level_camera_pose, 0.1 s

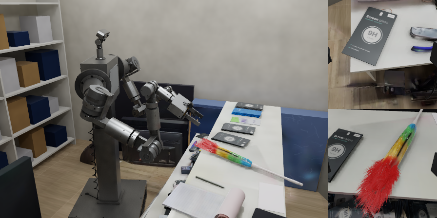R 181 562 1382, 81 54 -23, -27 0 -96, 96. L 229 876 2207, 63 71 -32, -45 0 -89, 96. Base. Camera 1054, 0 34 94, 100 0 0
R545641595581554477473500404096 L557719802563571468455500411096 B500500500

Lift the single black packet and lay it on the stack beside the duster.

B510499506
